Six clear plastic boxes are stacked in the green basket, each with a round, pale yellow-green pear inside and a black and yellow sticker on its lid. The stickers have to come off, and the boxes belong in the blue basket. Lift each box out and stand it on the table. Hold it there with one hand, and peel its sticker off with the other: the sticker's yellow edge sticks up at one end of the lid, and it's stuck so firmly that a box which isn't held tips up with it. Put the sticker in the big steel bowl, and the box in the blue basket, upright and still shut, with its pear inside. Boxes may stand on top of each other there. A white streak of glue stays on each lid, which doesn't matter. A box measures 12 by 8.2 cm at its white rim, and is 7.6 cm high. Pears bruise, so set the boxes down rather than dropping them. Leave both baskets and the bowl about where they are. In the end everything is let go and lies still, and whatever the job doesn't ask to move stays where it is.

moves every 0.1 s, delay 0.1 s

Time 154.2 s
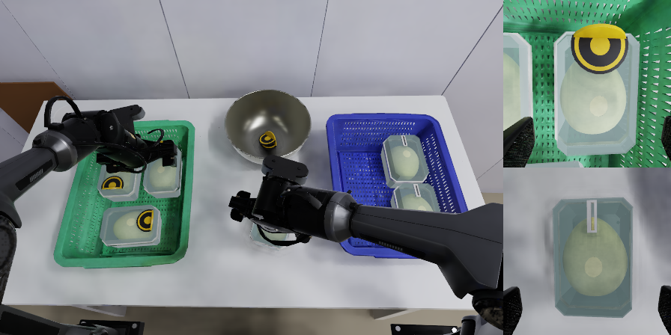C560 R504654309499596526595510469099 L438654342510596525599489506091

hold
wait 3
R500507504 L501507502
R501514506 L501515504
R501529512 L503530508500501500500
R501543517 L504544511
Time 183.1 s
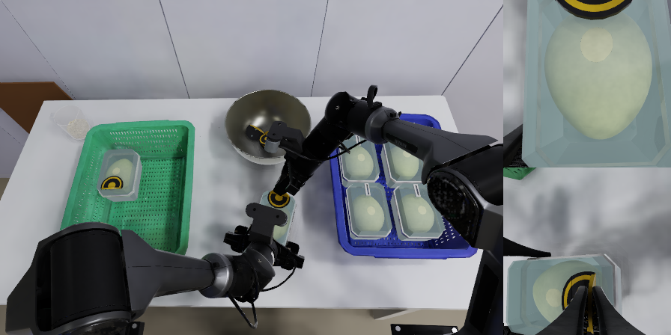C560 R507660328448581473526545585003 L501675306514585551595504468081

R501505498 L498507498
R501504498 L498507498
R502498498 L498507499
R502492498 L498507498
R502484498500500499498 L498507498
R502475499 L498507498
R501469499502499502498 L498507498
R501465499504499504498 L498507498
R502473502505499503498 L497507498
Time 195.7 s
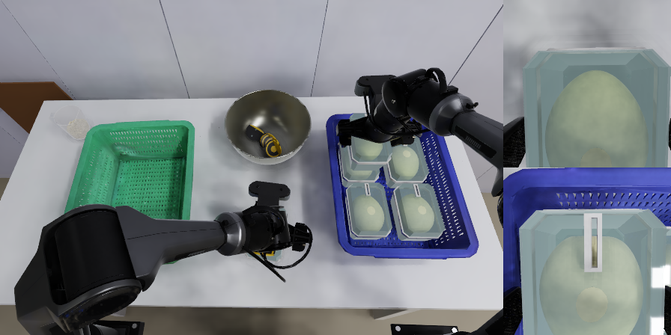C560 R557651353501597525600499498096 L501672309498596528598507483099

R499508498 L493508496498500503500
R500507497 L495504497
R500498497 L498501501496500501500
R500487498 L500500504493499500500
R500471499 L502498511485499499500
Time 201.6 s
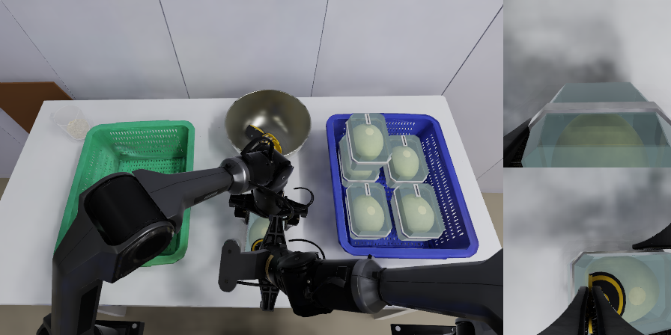C560 R496659294473588539513464592002 L501674314497599489599501485082

R501465500 L499512502
R500475499 L499512502
R500485498 L499512502
R499491498 L498512502
R499492498 L499512502
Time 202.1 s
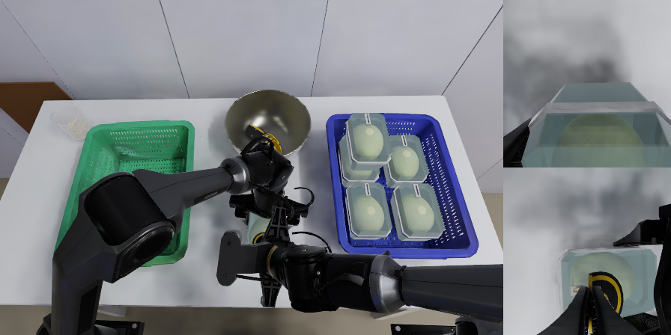C560 R497651295474588540514463592002 L501674314497599489599501485082

R498492499 L499512502
R498492499 L499512502
R498494499 L499512502
R499496499 L499512502
R500498500 L499512502
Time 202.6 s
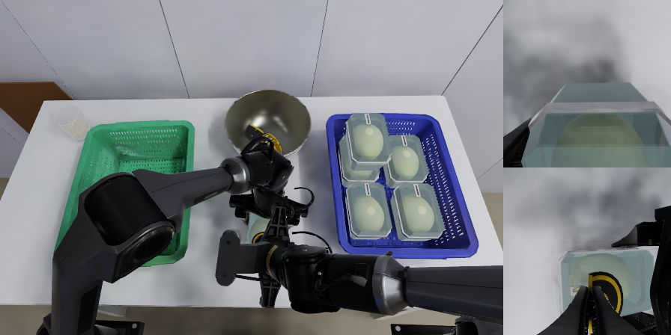C560 R497650294474588540515463592002 L501674314497599489599501485082

L499512502
L499512502
L499512502
L499512502
R504500500 L499506501500501500519
R507499500 L500500500500500500519
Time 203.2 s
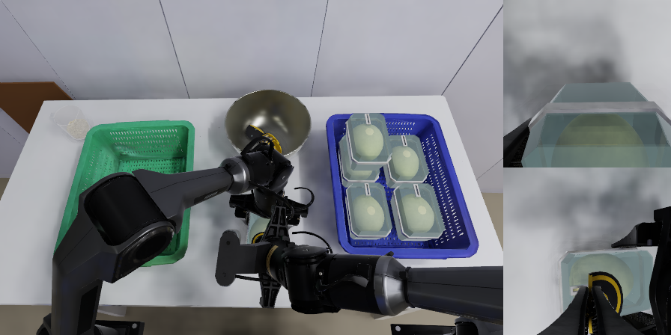C560 R497649294473588540515463592002 L501674314497599489599501485084

R512499500 L501495506500500500513
R517501500 L502487513
R519503499 L501468524503500498500
R519503500 L498453531505500496500
R518503500 L487438523509500494500
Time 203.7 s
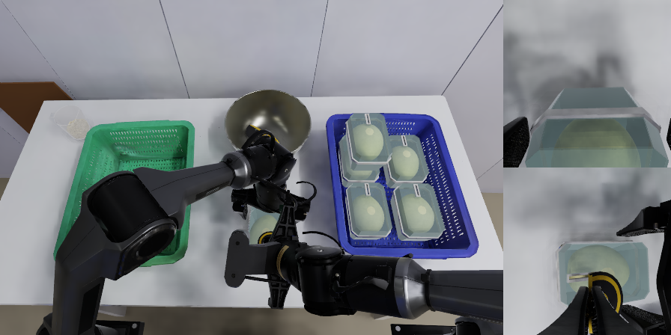C560 R501647294472587540515462591002 L502671318497599489599501485099

R518502500 L479426513513501492500
R518502500 L461433498513501497500
R519502501 L446447488511501502500
R523501507498502500499 L432469482512501504500
R527500513498503501499 L425484480514501502500
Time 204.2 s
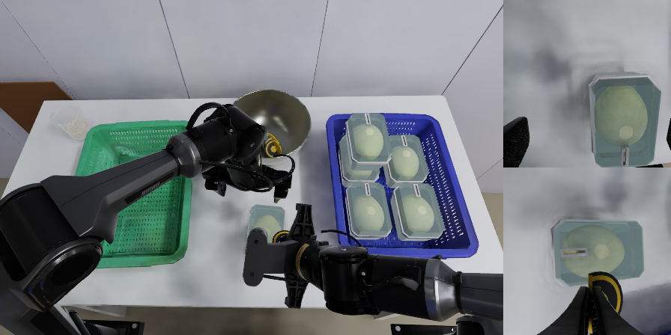C560 R508647294473587540515462591002 L489646319502600502599498484099

R518500533495510504499 L425492481518502499500
R508500551494516506499 L429494484520502496500
R496499568492521508499 L440494488519503496500
R488500577492523509499 L449495491517503496500
R486501581491524510499 L465495495514502497500
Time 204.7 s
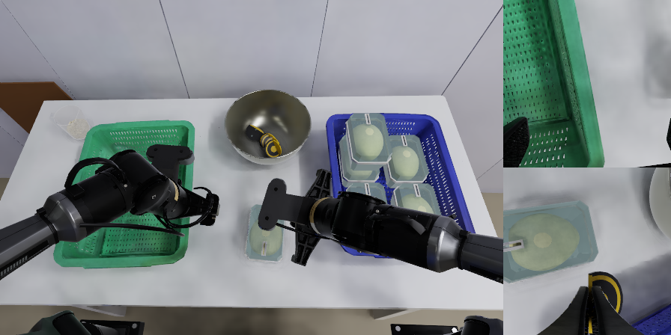C560 R514645312477589539536470589002 L459644310503598522599501483099

R486502582491525509499 L477496498510502498500
R489504581490525508499 L489495502507501499500
R491506580490526508499 L496496503505502499500
R492512578489526508499 L499496504504501499500
R492517578489526508499 L500496504503501499500
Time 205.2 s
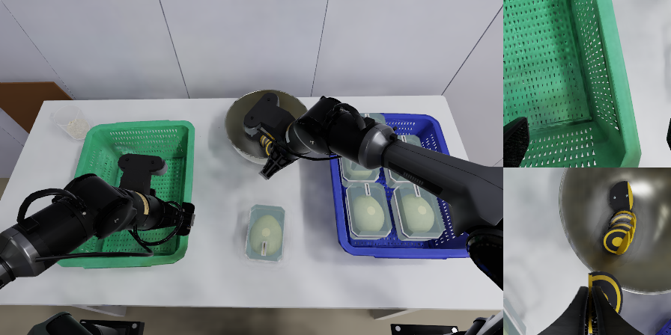C560 R507644351478590537570488570002 L451643308505595530598500482099

R492535568490523507499 L500496503503501499500
R492549559491519505499 L500496503503501499500
R492558542494513503499 L500497503
R493558530496508501499 L500499502
R494544518498504501499
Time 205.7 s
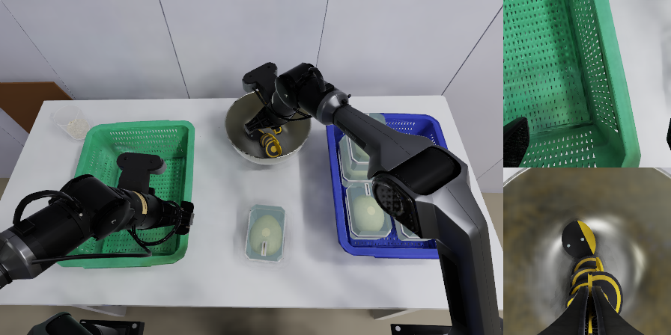C560 R504661374481593533585499552002 L451642309506595532598500481099

R495530513
R497516510501501502539
R498508508501501502539
R501497503501501501527
R504489499501501501508
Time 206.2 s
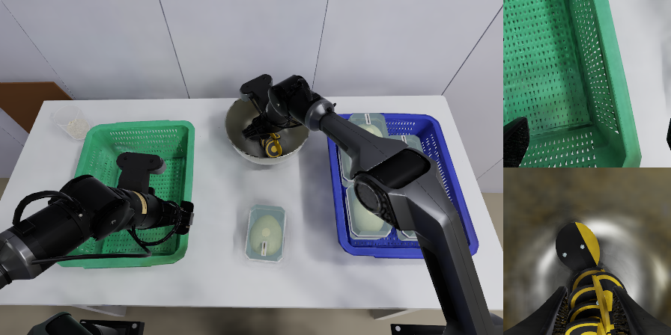C560 R502668375481593532586500552035 L451642309506594532598500481099

R508473484500504501500
R511458470500506501500
R507461450498513500540
R500471435497518499540
R496488424496521499540
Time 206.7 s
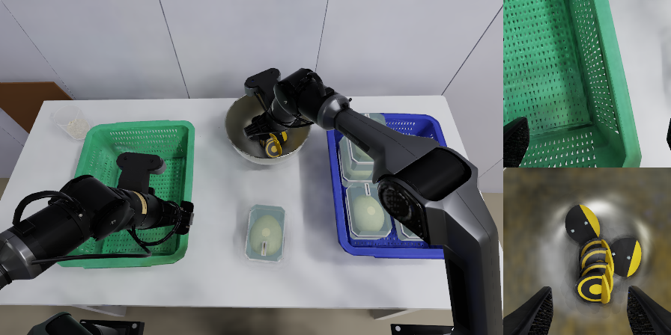C560 R504654361484593532591501541072 L451642309506594532598500481099

R496499419495523498527
R497505420495525498514
R497505421496525499500
R498506422495525498500
R499506422495525498500
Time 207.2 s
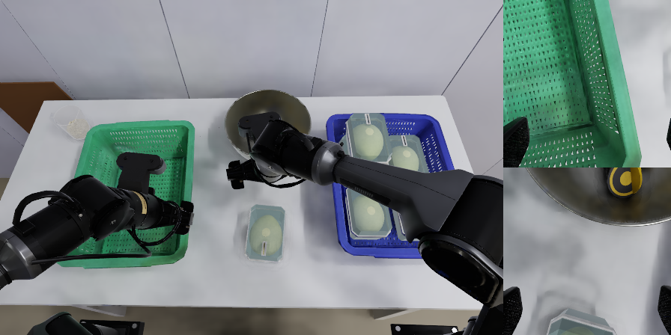C560 R501653331494595529599502514098 L451642309506594532598500481099

R500506432496522498500
R502506441497519498500
R503505460498514498500
R504505473499510498500
R505504486499506498500
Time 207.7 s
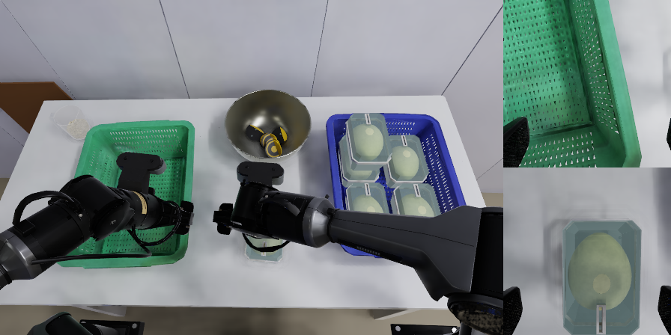C560 R498654305502597525599502487098 L451642309506594532598500481099

R506504494500503498500
R506504498
R506504498
R505503498
R505503499
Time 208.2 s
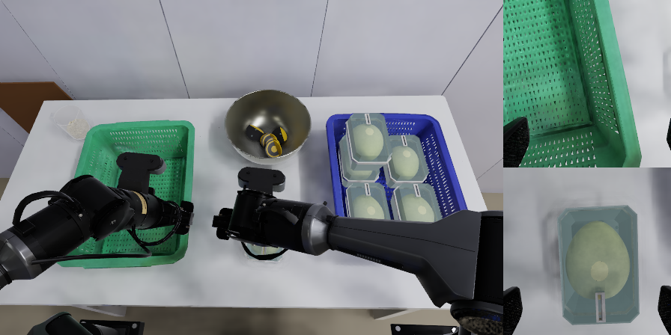C560 R498654304503597525599501485098 L451642309506594532598500481099

R504503500
R503502500
hold
hold
hold
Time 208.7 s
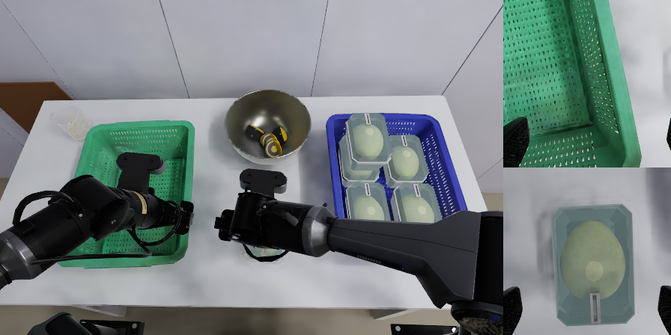C560 R499654303504597525599500485098 L451642309506594532598500481099

hold
R501507501500499500500
R502514502499498500500
R502529506500497500500
R501542511500496501500
R500546513
R499543513
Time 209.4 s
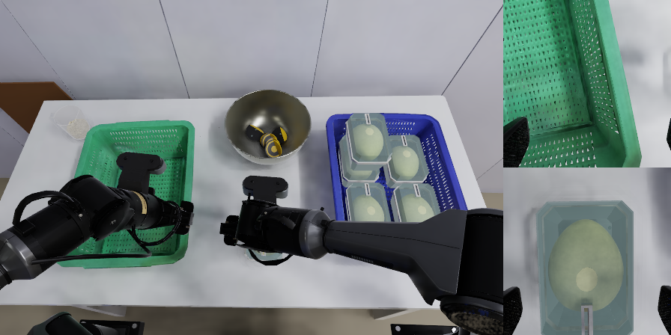C560 R501663304505597524599498488098 L451642309506594532598500481099

R497531510
R497522508
R498513505
R498508504
R498505503500501501469
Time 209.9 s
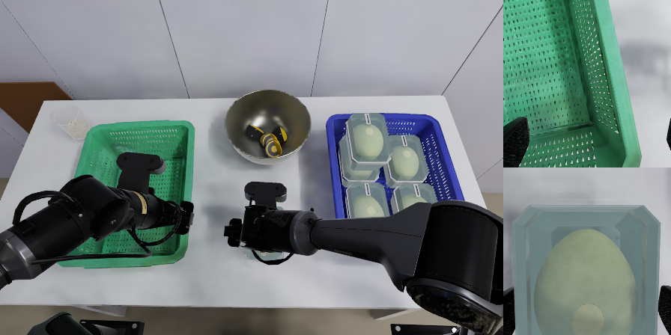C560 R501672306504597525599498489098 L451642309506594532598500481099

R498503502500501501469
R498502502500501501482
R499502502500500501486
R498493502500501501486
R498485502500501501486
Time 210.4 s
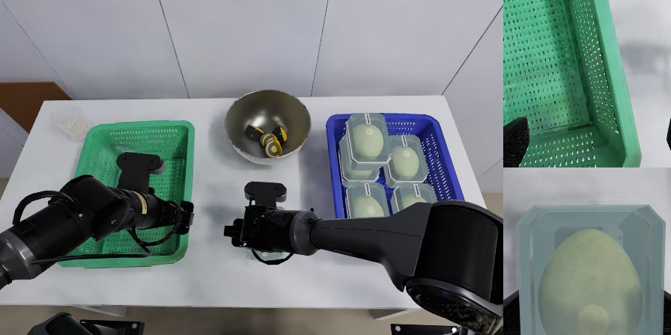C560 R501672306504597525599499489082 L451642309506594532598500481099

R499479503
R497474504
R494478505500500503490
R493485505500500503490
R494490504501500503490
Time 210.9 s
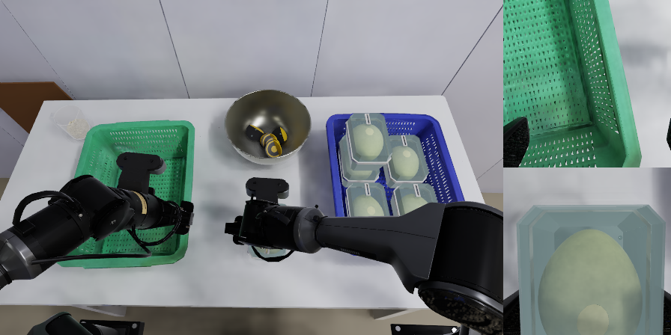C560 R502668306506597524599497488082 L451642309506594532598500481099

R494492504501500503490
R494492505501500503490
R494492505501500503490
R495493504501500503490
R496495503
R498497501
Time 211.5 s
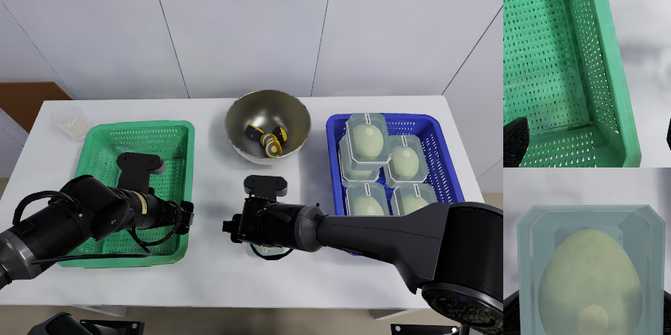C560 R501666307504597524599498489082 L451642309506594532598500481099

R499499501
hold
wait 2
R505494501
R510488503
R526472506
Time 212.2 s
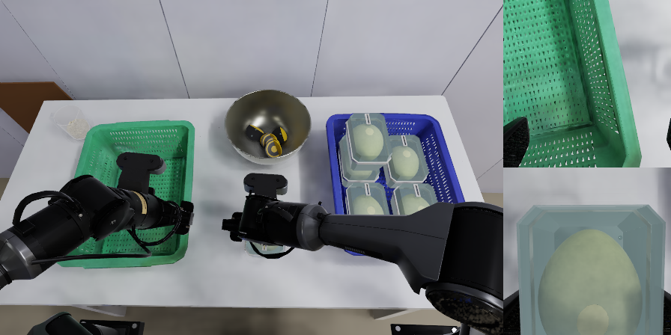C560 R501664307503597525599500489082 L451642309506594532598500481099

R541461507499498498490
R553454508499498497490
R557451508499497497490
R553458507499497497490
R548465506498497497490
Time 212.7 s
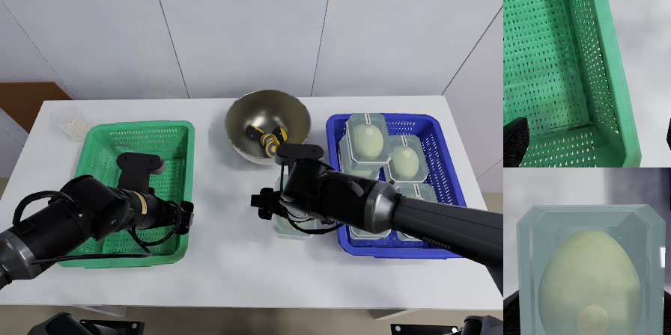C560 R517645312501597526600502490082 L451642309506594532598500481099

R545482505498497498490
R545495506498497498490
R555507509498496498490
R563514512499496499490
R561517514500495500490
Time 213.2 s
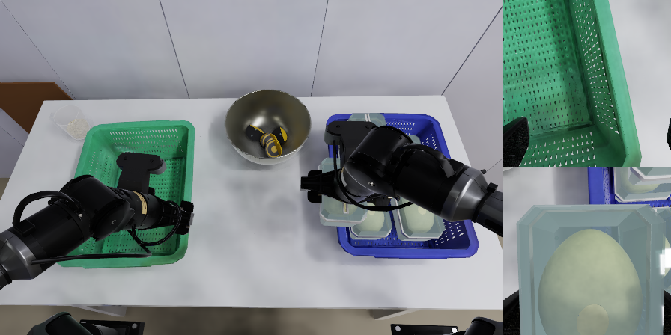C560 R538638315502597524600499493082 L451642309506594532598500481099

R554519514501495500490
R534525510501496501490
R518531507501497501490
R505530504
R499527503
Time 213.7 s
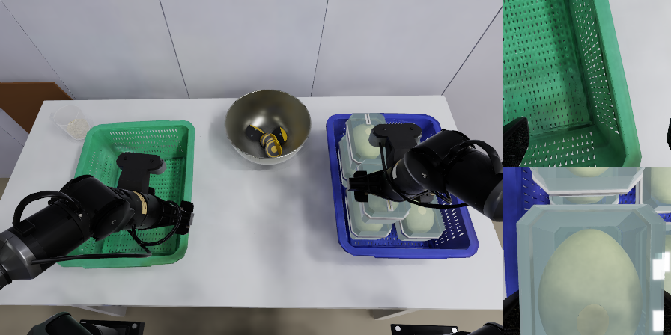C560 R557647319501597524600499497082 L451642309506594532598500481099

R498519503
R499513502
R499508502500500500515
R499507501500500500515
R500507501499500500512
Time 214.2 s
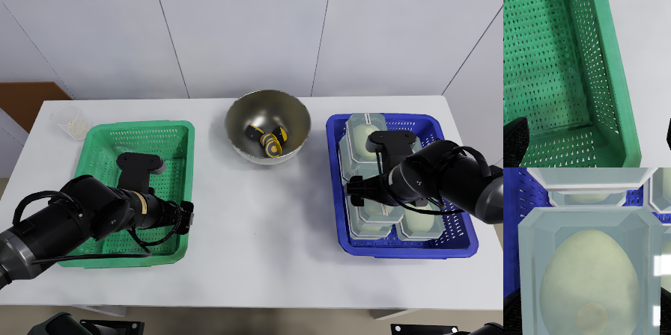C560 R556650319500597525600501498094 L451642309506594532598500481099

R500507500
R501507499
R500506498
R500505498
R501497498
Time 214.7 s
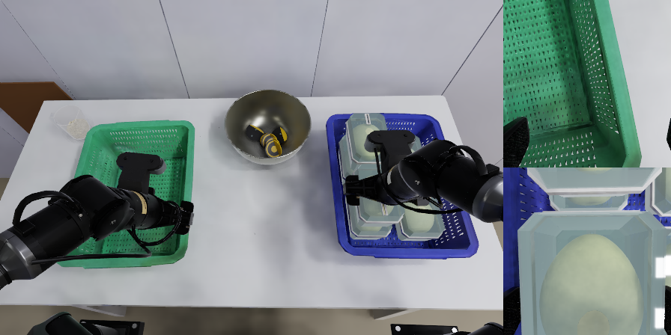C560 R556651320500597525600501498096 L451642309506594532598500481099

R501489498
R501471494
R500454490
R499450483
R499455476
